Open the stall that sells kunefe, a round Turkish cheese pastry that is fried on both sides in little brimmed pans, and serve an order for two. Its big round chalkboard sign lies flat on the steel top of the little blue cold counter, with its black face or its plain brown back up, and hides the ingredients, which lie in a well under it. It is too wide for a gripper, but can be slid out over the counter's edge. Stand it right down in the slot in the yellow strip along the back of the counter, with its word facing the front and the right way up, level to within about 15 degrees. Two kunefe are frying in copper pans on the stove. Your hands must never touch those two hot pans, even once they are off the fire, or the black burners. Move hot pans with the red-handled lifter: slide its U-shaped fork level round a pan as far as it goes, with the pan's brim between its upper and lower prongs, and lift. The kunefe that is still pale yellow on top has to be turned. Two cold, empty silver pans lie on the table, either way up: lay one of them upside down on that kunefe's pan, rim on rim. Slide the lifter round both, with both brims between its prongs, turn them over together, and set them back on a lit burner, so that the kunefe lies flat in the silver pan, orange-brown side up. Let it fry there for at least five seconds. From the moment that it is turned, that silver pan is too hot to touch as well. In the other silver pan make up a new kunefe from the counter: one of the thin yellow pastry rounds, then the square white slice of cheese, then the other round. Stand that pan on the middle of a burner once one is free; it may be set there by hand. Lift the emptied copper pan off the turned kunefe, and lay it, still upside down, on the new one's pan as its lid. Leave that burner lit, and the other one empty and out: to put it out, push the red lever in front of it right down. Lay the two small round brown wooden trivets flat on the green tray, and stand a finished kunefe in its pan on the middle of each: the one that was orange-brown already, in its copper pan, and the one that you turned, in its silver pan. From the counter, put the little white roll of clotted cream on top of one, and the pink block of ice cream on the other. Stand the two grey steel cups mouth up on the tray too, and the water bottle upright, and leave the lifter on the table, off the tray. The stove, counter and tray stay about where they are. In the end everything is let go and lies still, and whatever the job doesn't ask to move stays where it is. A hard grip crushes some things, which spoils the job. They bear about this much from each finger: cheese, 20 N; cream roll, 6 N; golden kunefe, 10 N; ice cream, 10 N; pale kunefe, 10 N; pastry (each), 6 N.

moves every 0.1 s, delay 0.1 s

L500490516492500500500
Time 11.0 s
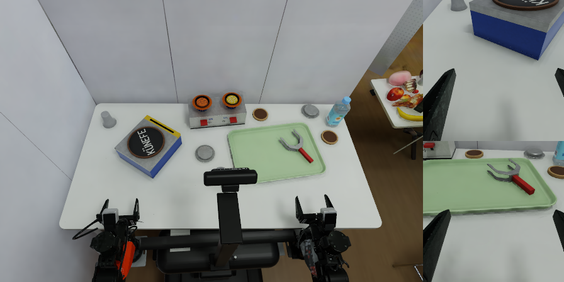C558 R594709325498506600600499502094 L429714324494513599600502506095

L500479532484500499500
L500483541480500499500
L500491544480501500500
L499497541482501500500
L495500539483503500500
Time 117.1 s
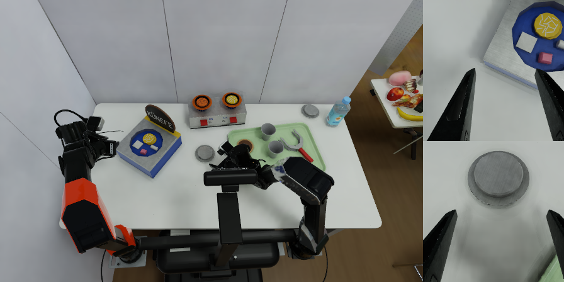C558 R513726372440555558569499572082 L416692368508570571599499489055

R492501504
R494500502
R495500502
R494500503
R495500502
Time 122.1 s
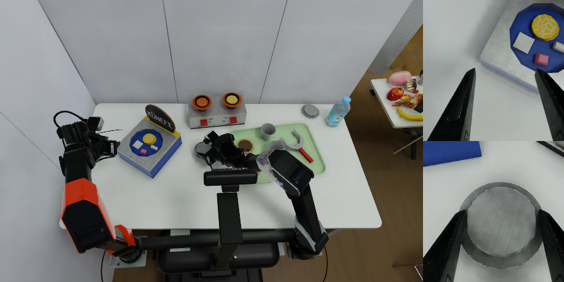C558 R500725382437552558571509569065 L420694368512570570599488495055

R503491499493508515490 L541502496501497481500
R504492498492508515490 L541503495500497480525
R504492498492508515490 L541503494500497480525
R504491499493508514490 L540503495501497481515
R503491499493508514490 L540503494501498481500
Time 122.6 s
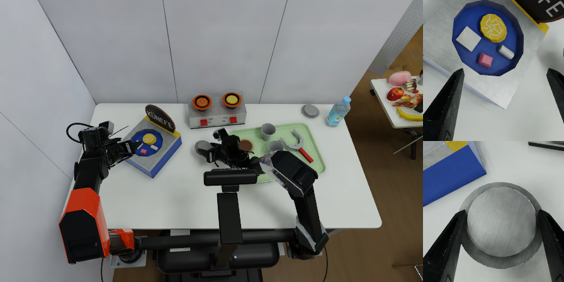C558 R501720382433543561574539555065 L439695367529563572588454504080

R504492499493508515490 L540503494500498481500
R504492499493508515490 L540503494500497481500
R504493499492509514490 L540503494500497481500
R504492499492509514490 L540504493501497480500
R503491498493508515490 L539504493501497480500
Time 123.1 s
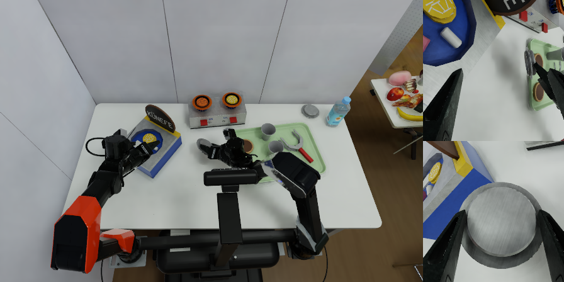C558 R503716382432534565567565536065 L458697367542550576566426512080

R502491498493508515490 L539505493500498481500
R502492497493508515490 L540504493499498481500
R502491497493508515490 L540506494499497480500
R502491497493508514490 L540508494499497481500
R502491497493507514490 L540510493498498481500
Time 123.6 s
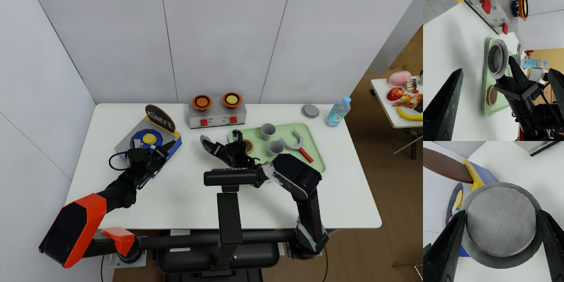C558 R505712382435526572551585516065 L475697365549532581534407515080

R501491497493507515490 L541510493498498481500
R502492498493507514490 L537510494498498483500
R500495498496505508490 L527510495498500490500
R501495498496504507490 L521510498498500493500
R501495498495505509490 L519506501499499492500
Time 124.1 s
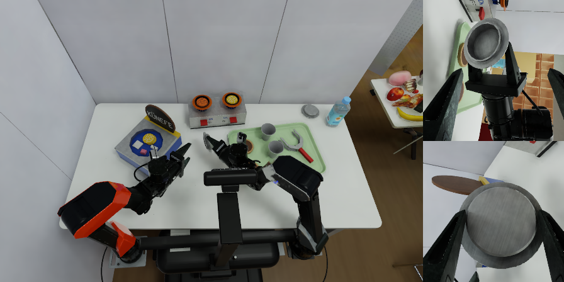C558 R506708381438521576533594501065 L489699364551519584508402517080

R501494498496505509490 L519506501499499493500
R499497498498503505490 L514507500499500496500
R500497498497503506490 L510505502
R501496498496504508490 L508503504
R501495498496504508490 L507502505
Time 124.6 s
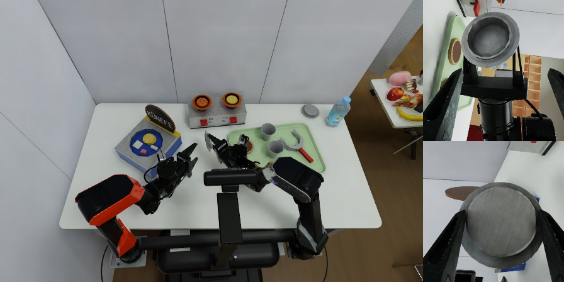C558 R507706381442518579519598492065 L495701366551516584502402518080

R500496498497503506490 L506501505
R501495498496504508490 L505501504
R502493498494506511490 L504501504
R501494498495505509490 L503500503
R499497498498502504490 L502499502
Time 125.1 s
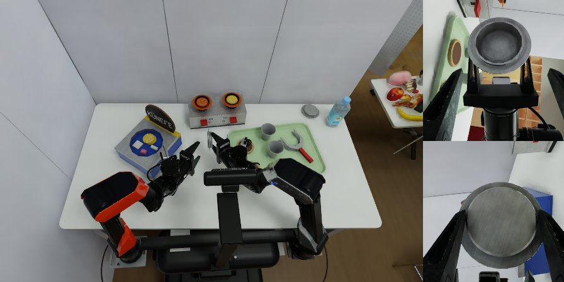C558 R508704380446516583503598482065 L497702368551516584502402518080

hold
hold
hold
hold
L507503510500501499500
L512505518500503499500
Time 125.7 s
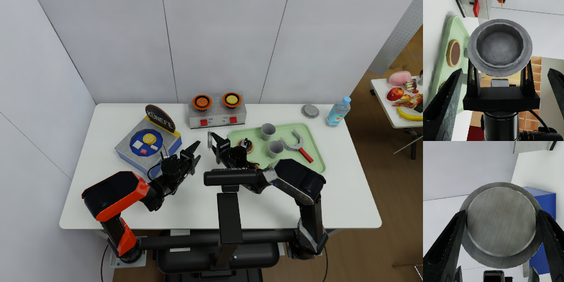C558 R508704380446516583502598482065 L498701369552515584501402517080

L512507520
L506505513
L506504510499501500500
L507503510
L506503510
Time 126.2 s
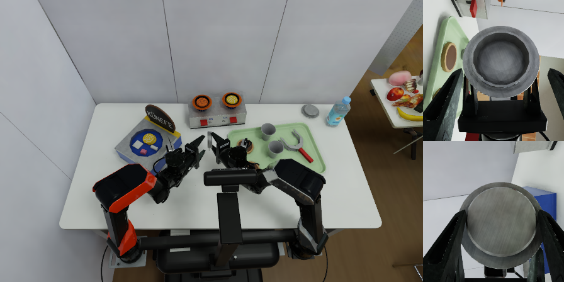C558 R507703380446516583502598482065 L502702376555515582500402517080

L505504508
L503503505
L503503505
L504503506
L504503506
